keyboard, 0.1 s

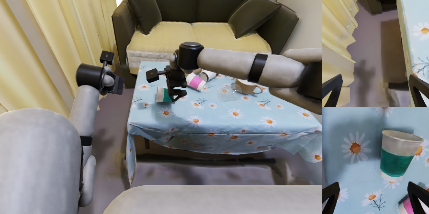R 48 420 507, -10 98 20, -13 -21 97, 89. L -215 401 526, -11 66 74, 98 21 -4, 89. Base. Camera 534, 0 71 70, 100 0 0

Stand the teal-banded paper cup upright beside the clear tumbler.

B 5 2 0.0
